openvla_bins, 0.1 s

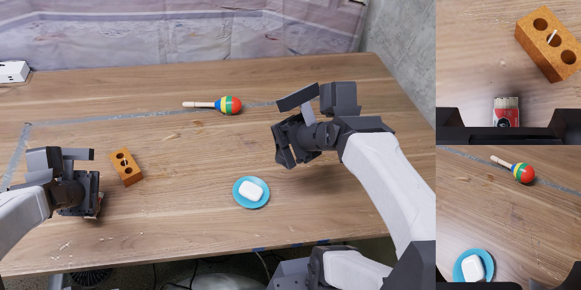R 166 24 711, -40 1 92, 83 -42 37, 57. L -316 158 744, 2 9 100, 100 2 -2, 34. Camera 699, 1 -63 -78

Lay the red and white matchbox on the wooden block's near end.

128 128 128 128 128 128 194 130 123 119 129 133 134 102
